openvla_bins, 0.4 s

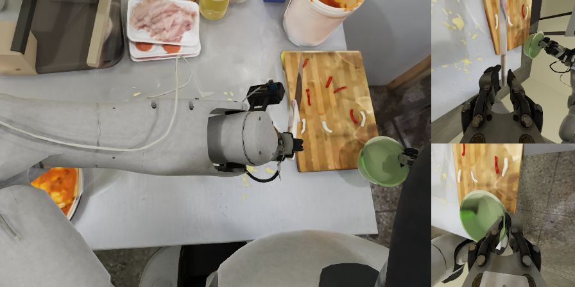R 467 36 822, -44 -23 87, 89 -3 45, 3. L 158 8 697, 52 6 86, 86 -6 -51, 12. Camera 831, 13 -26 -96

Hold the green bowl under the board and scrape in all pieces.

158 105 139 124 137 165 0 134 142 139 130 125 124 0
